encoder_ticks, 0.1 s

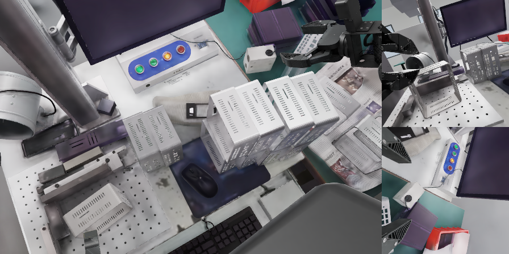R joints 13 -39 -31 -119 -20 56 43, 477 -436 175, 74 30 -60, 39 -92 2, 108. L joints 75 26 2 -149 -95 15 3, 262 225 181, 95 -14 -26, -21 31 -93, 35. Camera 157 50 811, 33 -19 -93, -49 -87 0
2191,1603,1694,691,1815,2680,2533,108,2897,2342,2070,348,967,2217,2078,35

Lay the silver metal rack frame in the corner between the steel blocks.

2191,1603,1694,691,1815,2680,2533,108,2911,2364,2099,349,822,2209,2023,34
